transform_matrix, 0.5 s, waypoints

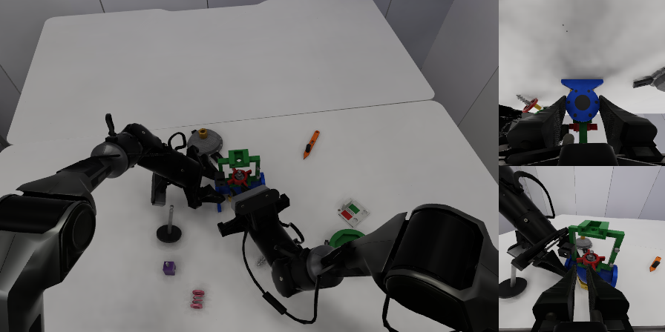R 402 24 85, 91 35 -25, 36 -93 0, 14. L 445 70 45, 2 -64 -77, 100 2 2, 52. Camera 14 44 688, 60 -6 -80, -10 -99 0
right matrix: 0.230 0.357 0.905 0.402 0.087 -0.934 0.346 0.024 0.969 -0.001 -0.246 0.085; gripper: 0.014
left matrix: -0.002 1.000 0.025 0.445 0.766 0.017 -0.643 0.070 -0.643 0.018 -0.766 0.045; gripper: 0.052

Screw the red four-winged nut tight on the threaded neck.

right matrix: 0.241 0.368 0.898 0.399 0.102 -0.930 0.354 0.027 0.965 0.006 -0.262 0.080
left matrix: -0.023 1.000 0.020 0.444 0.770 0.031 -0.637 0.068 -0.637 0.001 -0.771 0.045; gripper: 0.011
